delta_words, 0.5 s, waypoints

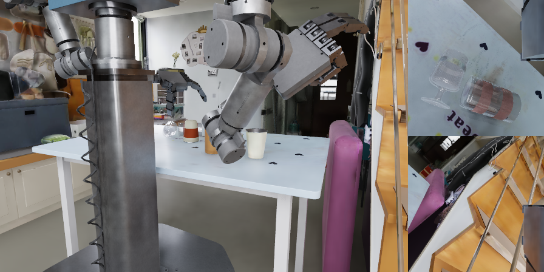R 272 -42 753, 52 35 78, -83 0 55, 162, tips -100 4 163, -213 -171 119, -192 -197 120, -52 -80 41, -35 -101 42. L -129 108 1377, -13 94 31, 43 -23 87, 168, tips -105 4 160, -203 186 113, -181 211 113, -47 84 39, -29 104 40. Camera 281, 0 19 98, 100 1 0

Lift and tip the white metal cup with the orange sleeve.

R right 0 tipaway 0i500500500m500500500r500500500 L right 61 down 17 near 67 tipnear 13 ccw 7 tipleft 4t500500500i500500500m500500500r500500500l500500499
